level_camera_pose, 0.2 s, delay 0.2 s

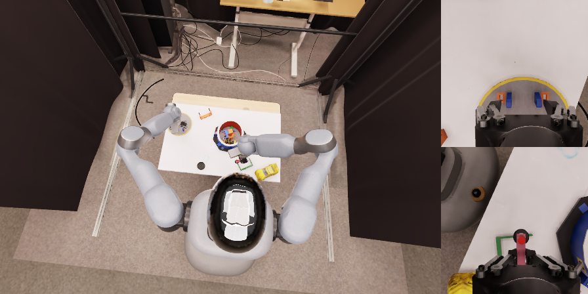R 144 1324 349, 0 100 -1, -33 1 95, 14. L -259 1379 582, -2 99 12, -99 0 -13, 71. Camera 1400, 1 95 31, 100 -1 0
R536831337500600499467501595014 L435845396498599512401500487071

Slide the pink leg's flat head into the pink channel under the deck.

R536831337500600499467501595000 L435845395498599512401500486043
